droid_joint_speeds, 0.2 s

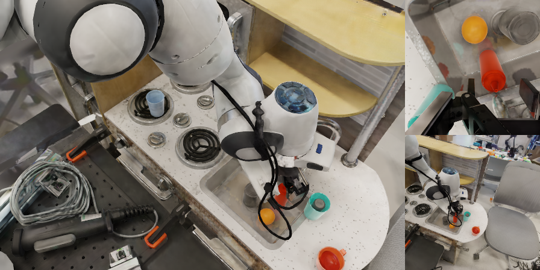R joints -3 58 -12 -101 31 164 -18, 614 -191 45, 11 -4 -99, 33 94 0, 57. Camera 181 -373 856, 39 42 -82, 73 -68 0

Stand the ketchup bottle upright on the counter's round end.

[-0.04, 0.12, 0.04, 0.09, -0.01, 0.03, -0.01, 0.36]
